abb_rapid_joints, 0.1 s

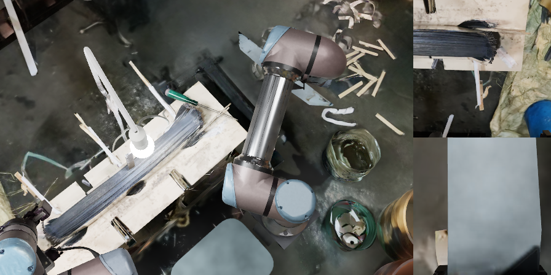R joints 31 -15 85 -159 -90 -64, 442 -736 77, -1 0 -100, -9 100 0, 78. L joints 73 -126 111 -103 -82 -15, 378 306 858, 49 -2 -87, 1 100 -2, 88. Camera -22 99 1959, 23 -21 -95, -66 -75 0
T_ROB_R: MoveAbsJ [30.7,-15.3,84.7,-158.8,-90.4,-63.9], vmax, fine, tool0;
T_ROB_R: g_MoveTo 77.5;
T_ROB_L: MoveAbsJ [72.6,-126.0,111.3,-103.2,-82.5,-14.9], vmax, fine, tool0;
T_ROB_L: g_MoveTo 87.6;

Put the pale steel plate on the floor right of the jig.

T_ROB_R: MoveAbsJ [30.5,-8.5,83.8,-164.6,-90.4,-58.6], vmax, fine, tool0;
T_ROB_R: g_MoveTo 37.2;
